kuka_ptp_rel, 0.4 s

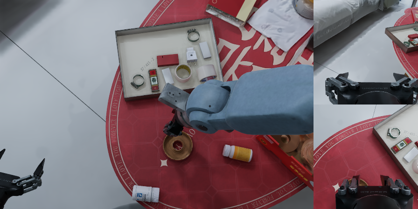R joints -121 -69 65 114 114 -24 11, 385 -35 78, 12 24 -96, 89 -46 0, 48. L joints 108 -79 -72 -135 -16 35 41, 299 330 129, 77 -22 -59, -25 -97 3, 104. Camera 163 4 1101, 25 -1 -97, -2 -100 0

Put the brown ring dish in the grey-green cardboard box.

R: PTP_REL {A1 1.87, A2 1.70, A3 -3.33, A4 5.14, A5 -3.22, A6 2.31, A7 0.79}
R: GRIP(48.8)
